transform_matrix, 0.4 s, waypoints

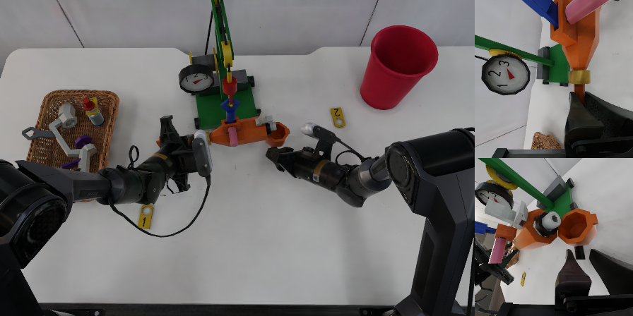R 376 -111 52, 57 61 -55, 9 -71 -70, 35. L 388 91 99, 72 -29 -63, -68 -17 -71, 16. Camera -8 -24 853, 43 1 -90, -1 -100 -2
right matrix: 0.816 0.094 0.571 0.376 -0.346 -0.711 0.612 -0.111 0.464 -0.697 -0.547 0.052; gripper: 0.035
left matrix: -0.104 -0.684 0.722 0.388 -0.942 -0.166 -0.293 0.091 0.320 -0.711 -0.627 0.099; gripper: 0.016

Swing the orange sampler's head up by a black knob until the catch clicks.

right matrix: 0.816 0.093 0.571 0.376 -0.345 -0.713 0.610 -0.111 0.464 -0.695 -0.550 0.052; gripper: 0.000
left matrix: -0.107 -0.684 0.722 0.388 -0.941 -0.165 -0.295 0.091 0.321 -0.711 -0.626 0.099; gripper: 0.000
